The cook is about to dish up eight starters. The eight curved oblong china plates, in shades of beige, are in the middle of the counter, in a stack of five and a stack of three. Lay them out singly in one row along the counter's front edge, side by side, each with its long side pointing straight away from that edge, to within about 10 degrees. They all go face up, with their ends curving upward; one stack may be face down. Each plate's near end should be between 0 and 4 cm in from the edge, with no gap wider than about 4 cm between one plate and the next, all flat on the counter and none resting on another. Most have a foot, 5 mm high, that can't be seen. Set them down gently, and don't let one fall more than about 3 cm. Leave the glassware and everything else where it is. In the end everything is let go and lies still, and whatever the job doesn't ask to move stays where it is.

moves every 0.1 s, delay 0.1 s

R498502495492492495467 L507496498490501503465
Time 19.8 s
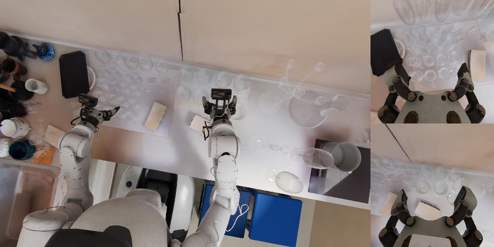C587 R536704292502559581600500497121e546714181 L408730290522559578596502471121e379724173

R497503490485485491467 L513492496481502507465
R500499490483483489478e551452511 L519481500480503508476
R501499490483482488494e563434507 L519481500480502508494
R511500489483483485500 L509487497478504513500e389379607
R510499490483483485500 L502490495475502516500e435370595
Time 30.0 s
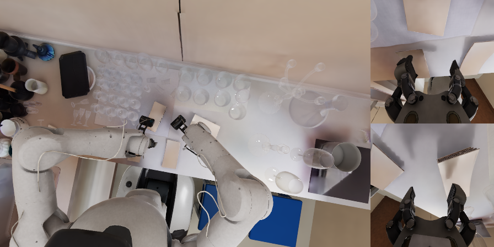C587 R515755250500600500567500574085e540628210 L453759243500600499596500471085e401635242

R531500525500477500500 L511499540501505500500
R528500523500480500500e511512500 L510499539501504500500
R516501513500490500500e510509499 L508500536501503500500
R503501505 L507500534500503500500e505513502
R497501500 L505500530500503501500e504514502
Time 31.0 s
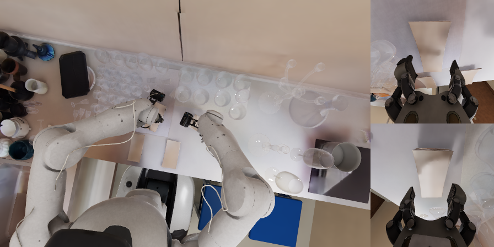C587 R527754260500600500540500591085e543632211 L461758273501600500591499458085e411642241

hold
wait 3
R501508499500501500500 L499509499500499500500
R501517499500502500500 L499517498500497500500
R501519499 L499519498
R501517499500501500500 L500517499
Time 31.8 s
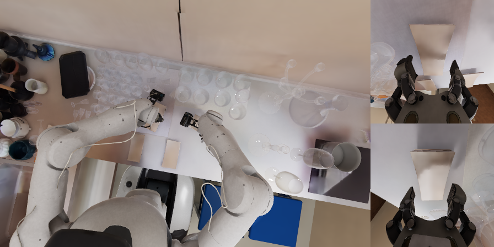C587 R527758260499600500542500591085e543634212 L460762273500600500592500460085e411645242

R501513500 L500512500
R501510500 L500509501
R501506501 L501505501
R501503501 L501503501
R501502500501500499464 L501501501500500500465
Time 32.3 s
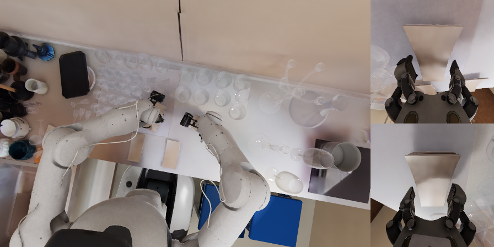C587 R527763260499600500543501590085e543638213 L460767273500600500592500461085e412649242

R501501500501500499464 L501500501500500500465
R500501499500500500475 L501500501500500500476
R500500499500500500476 L500500500500500500482
R501500499500500500476 L500500500500500500482
R501501499 L500500500500500500482
R500496500 L500495500
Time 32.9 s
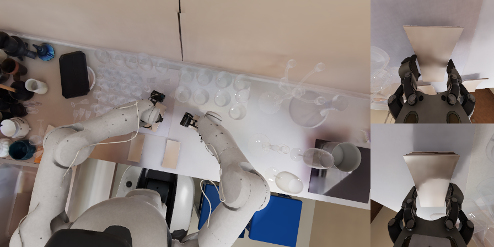C587 R527763260500600501543500590075e543638213 L460767273500600500592500461069e412648242

R500490500 L500490500
R501481501 L500481501
R501475502e509487490 L501475502
R501483502e508492492 L501482502e491491501
R498493503 L501493502e493499502
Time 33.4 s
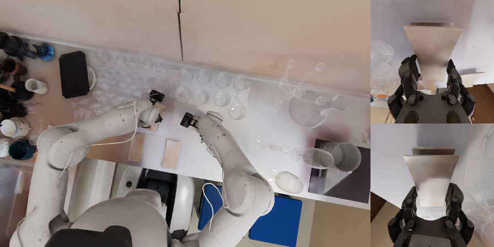C587 R527757260500600500543500590075e544634211 L460761273500600500592500460069e411644242

R499498502
R499498502
R499498502
R499498502
R500499502
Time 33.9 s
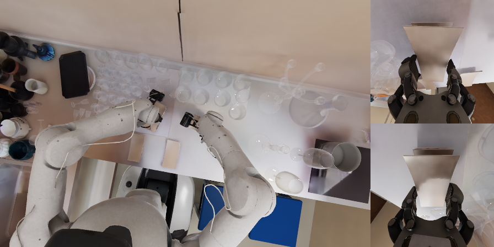C587 R527756260500600500543500590075e545634211 L460760273500600500592500460069e410644242

hold
hold
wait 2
R495500489500509500490 L498499486500499500490
R490501478500519500490 L496499471500498500490
R486501470499523500490 L495500451499497500490
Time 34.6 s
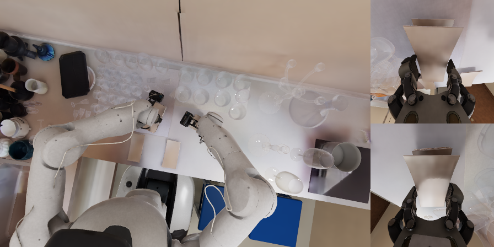C587 R526756258500600501552499586075e546633210 L460760270500600500593500462069e408643242

R486500469499524500490 L493500442500497500490
R486500468500524501490e516500489 L490499435499497499490e472501504
R486501468500525501490e519503488 L487499434499496499490e472506505
R485502468499525501490 L478500437498495499490
R484501469499525501490 L468500441498496500490
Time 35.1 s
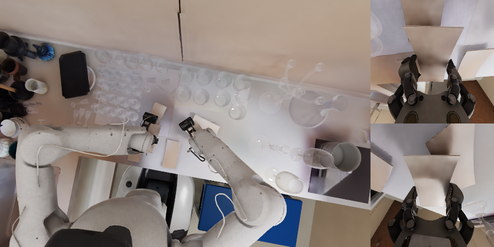C587 R520757243501600501584499554075e552632205 L454760242500600502595500470069e396641243

R485502469500525501490 L452500462498495500490
R485503468500524501490 L442500477498495500490
R485504467499524501490e522520488 L437501499500494500490e459479490
R484504467499525501490e523525488 L440501508500495500490e464475486
R484509468499524502490 L444504515501496502490
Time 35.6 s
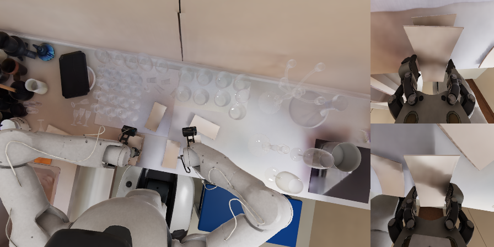C587 R514757230502600501599498516075e559636201 L433760229502600500597498478069e378639242

R485514469499522501490 L451507511500496501490
R490520477499515501490 L464513507499497501490
R492523484499508501490 L473517505
R497519492499504500490e491504512 L486517502
R499514495e486493515 L493515499
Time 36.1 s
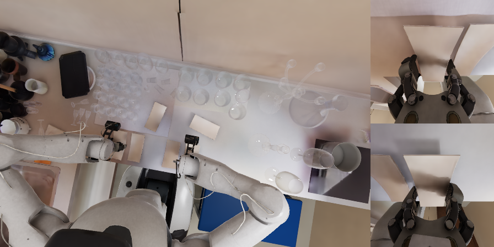C587 R508765218500600501598500483074e566651198 L411765235500600500598500482069e366636238

R503508500 L499509498
R503504500 L500505499
R501502499500500500514e490490508 L500502499500500500514
R501502499500500500513e488487509 L500501499500500500513
R503500500500499498511 L500501499500500499511
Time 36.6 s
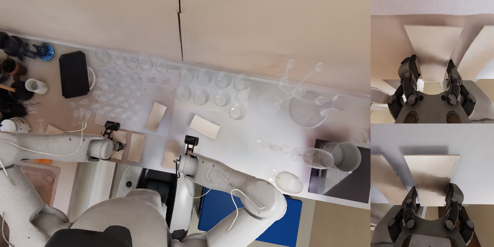C587 R507768217499600500598501482080e561648203 L410768235500600500599500483075e366638238

R502500500
R502501500
hold
hold
hold
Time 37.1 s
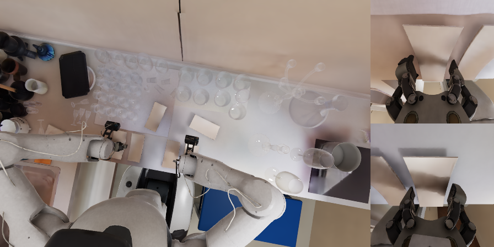C587 R508768218500600500598500482086e559647204 L410768235501600500599500483081e366638238

hold
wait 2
R500490501 L503489499500500500505
R501480501500499500500 L506479499500500500505
R505474511500490500500 L526476496500502500500
R510474522501481500500e484459499 L543479493501503500500
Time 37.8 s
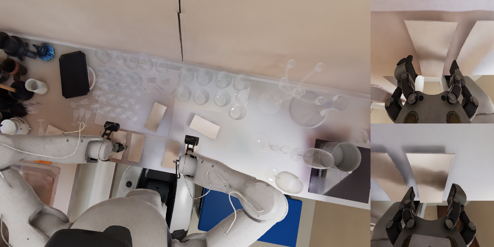C587 R508764218500600499599500486086e559642203 L412764234500600499599500483085e367636238

R515483532502476500500e479464504 L559487489501506499500
R518491534501474498500 L564495487500506499500
R518496533501475498500 L566500498500507499500
R516497533501474499500 L566501510500507499500
R517498532500474499500 L555500532500507500500e553497501
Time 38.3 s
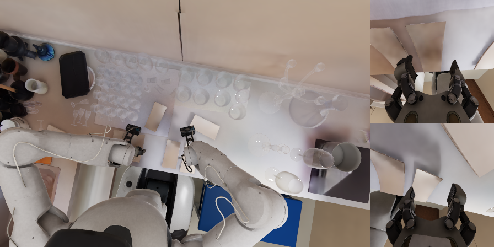C587 R513758231499600500597501525086e551630205 L437760231500600500597500476086e383638243

R517498532501475498500e493502506 L545500546500507500500e546494497
R517499532501475498500e496505505 L529499562503505500500
R513500531500475500500 L521499564502504500500
R514499532500475500500 L513500560501504501500
R516499531500474499500 L510500555501503501500
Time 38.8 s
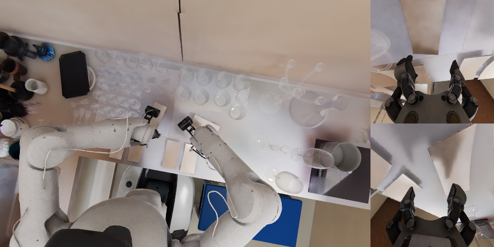C587 R521757248499600500571501570086e547630208 L457760256501600499593499464086e403639242

R516500530500475499500 L507501544501502500500e509516501
R514501529501477499500e499513506 L507500538501502500500e507518501
R508501517501488499500e502510503 L506500519
R500501506 L504499507
L503500498
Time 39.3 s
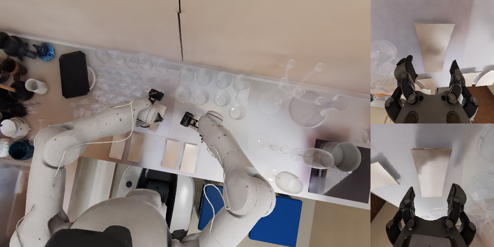C587 R527757260500600501543499590086e545634211 L460760273500600500592500461086e408645243

L503500499
L502500499
L502499499
L502499499
hold
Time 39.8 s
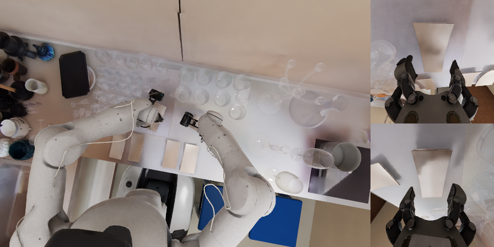C587 R527757260500600501543499590086e545634211 L460760273500600500592500461086e408645242

hold
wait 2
R500508500 L499508500500500500494
R500517500 L498517500500501500494
R500520500 L498521500500501500494
R500517499 L498519501
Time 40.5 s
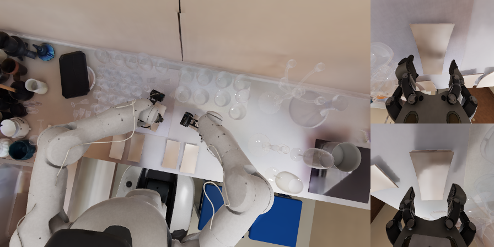C587 R527761260500600501543500590086e545637212 L460763273501600500592499460080e409647243

R501512500 L499513501
R501509500 L499510501
R501506501 L499506501
R501504500 L499504501
R501502500500500500494 L499502501501500500494
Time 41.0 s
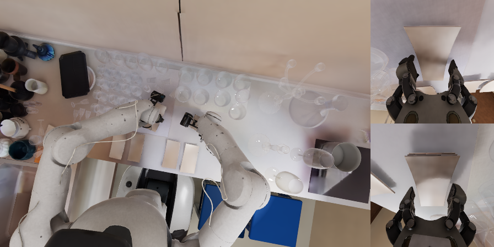C587 R527765260500600500543500590086e544641213 L460768273500600499592499460079e410651243

R501501500500500500494 L499502501501500500494
R501501500500500500489 L499502500500500500489
R501501500500500500489 L499502499499500500489
R501500500500500500489 L499502498499500500489
R501500500500500500489 L499503497500500500489
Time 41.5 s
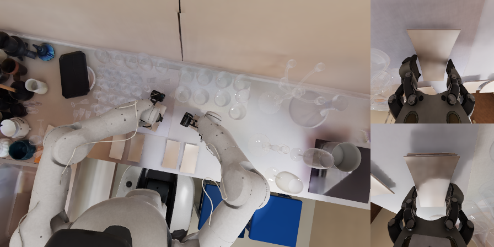C587 R527766260499600500543500590075e544641214 L460768274501600500592500460066e410651243

R500500500500500500494 L499503497500500500489
R500500500500500499494 L498503497499500500494
R500500500500500499494 L498503497499500500494
R500495500500500500504 L498498497499500500494
R500490500 L498493497499500501504
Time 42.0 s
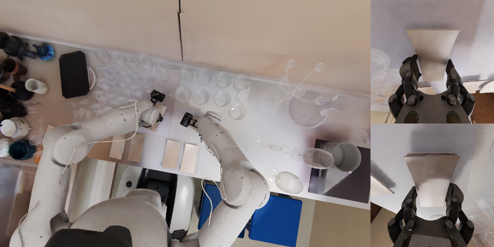C587 R527766260500600500543500590075e544641214 L460768274501600501592500460065e410651243

R500481501 L499484499
R500476501e509487490 L500476503e489486501
R500483502e508492493 L501483503e490491502
R498493502 L501493502
R498498501
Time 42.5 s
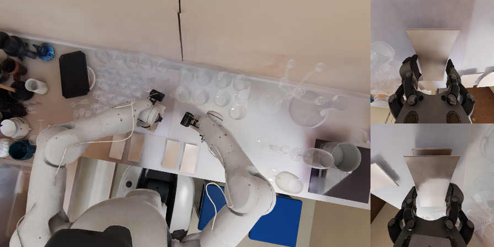C587 R527759260500600500543500590075e546637211 L460762273500600500592500460065e408647243

R498499501
R498499501 L500499502
R498498501 L500499502
R499499501
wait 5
R502500489500509500490 L497499485500499500490
R503501479500517500490 L494499469
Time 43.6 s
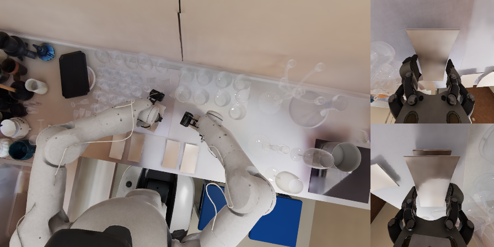C587 R527758260500600501546500589075e547636210 L460761273500600500592500461065e406647243

R504501470499521500490 L492499449499498499490
R505501469499522500490 L490498439499497499490
R505501468499522500490 L483497433499497500490e466500503
R505501468500522500490e524501481 L478497434499497500490e465505503
R504501468500522500490e526503479 L465499442498496499490
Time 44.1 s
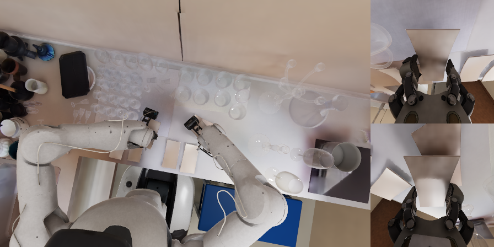C587 R529759246501600501575499566075e554634204 L453760248499600502594501467065e394643244

R502501468500523502490 L453499451498496499490
R502500469500523501490 L441500470498495500490
R503500468499523501490 L435500483498495500490e453481487
R503501468499522501490 L432500501500495500490e456474482
R504501469500522501490 L431500510500496501490
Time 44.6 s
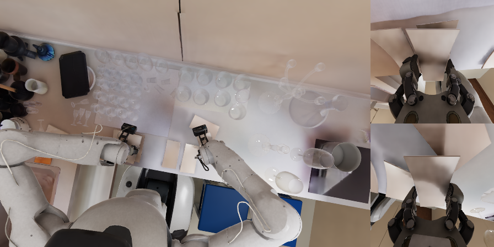C587 R531759231501600500595499530075e565636194 L428760232501600500597499474065e371641240

R503501468500523501490 L432502512500495501490
R502500468500523501490e525516467 L434502512500495501490
R502506471500521501490e522520470 L441505509499496501490
R500511474500520501490 L448508510500496501490
R500516481499513501490 L460513508500497501490e477506485
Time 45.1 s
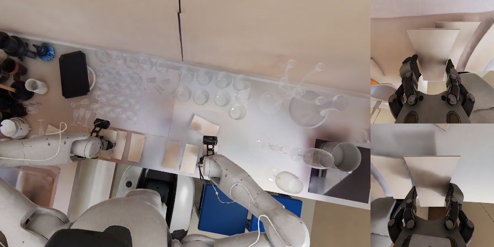C587 R533761217501600501600499491075e575641181 L397761238501600500598499480065e353633229

R498519488499506501490 L469516505e483512491
R499516496 L485516500
R500512497 L493515498
R500507499 L499510498
R500504499 L500506499
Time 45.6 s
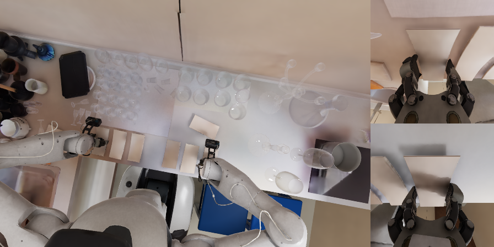C587 R533768213500600500598500482075e576647180 L387768240500600500598500482065e347636226

R499502500500500500514e496495506 L501502499500500500514
R499501500500500500513e496494507 L501501499500500500514
R501500500500499500511 L501501498500500500510
L501501498
L501501497
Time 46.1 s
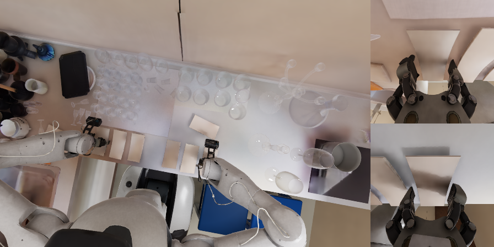C587 R533768213500600500598500483087e576646182 L387769240500600501598500482077e347637227

hold
hold
hold
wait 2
R500488502500499500500 L500496500
R500476503500497500500 L500492500
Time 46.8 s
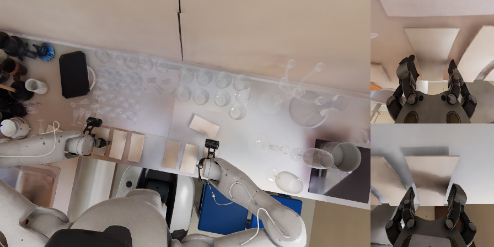C587 R533768213500600500599500483087e575645183 L387769240500600500598500482077e347637227

R498476519501486500500 L499488501
R496482532501476500500 L499485501
R497491541501471498500 L499481503
R497497542501470498500 L500479504
R496500541500470499500 L500477506
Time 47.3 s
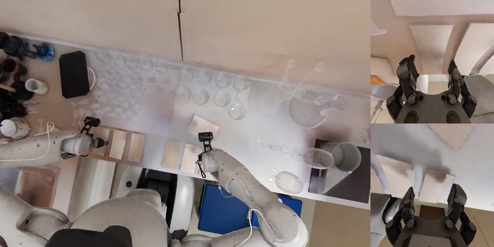C587 R531760223499600500599501511087e570637188 L387763240500600500598500482077e346633224

R496500540500470499500e480502526 L501476507
R496499541501470499500e482505523 L501477508e492490487
R494500539500470500500 L501479508e492492487
R495500540500470499500 L502481508
R495499541501471499500 L502482509
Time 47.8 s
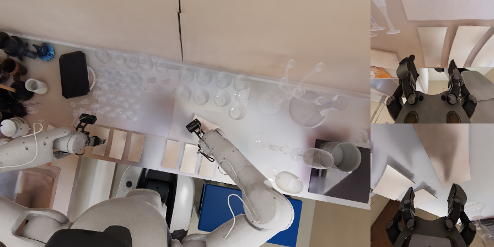C587 R529759245499600500575501566087e558637202 L387751243500600500598500482077e344626218

R495499539501472499500 L501484507
R495499537501473499500e486514516 L501486506
R496500522500485499500e494511508 L500492503
R497501507500497500500 L500497501
R499501500
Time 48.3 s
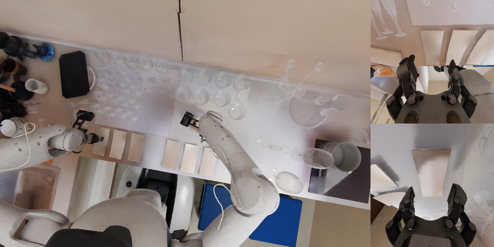C587 R527759260500600501544499590087e551640209 L388745246500600501598500482077e343623216

R499501500
hold
R499509499
R500517499
R500519498
R501518499
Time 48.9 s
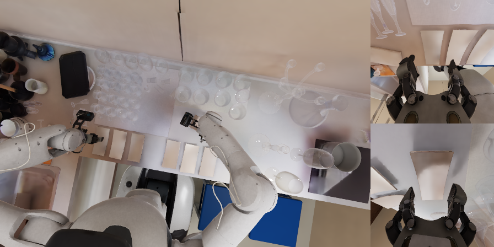C587 R527763260500600501544500590087e551643210 L388745246500600501598500482077e343623216

R501513499
R501510499
R501506500
R501504500
R501502500500500500462
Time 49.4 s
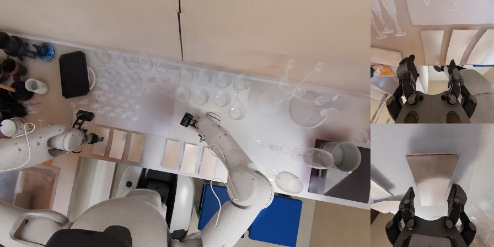C587 R527767260500600500544500590087e550646211 L388745246500600500598500482077e343623216

R501502500500499500462
R501501500500499500473
R501501499500500500477
R501501499500500500477
R501501499500500500477
R501496499
R501491499
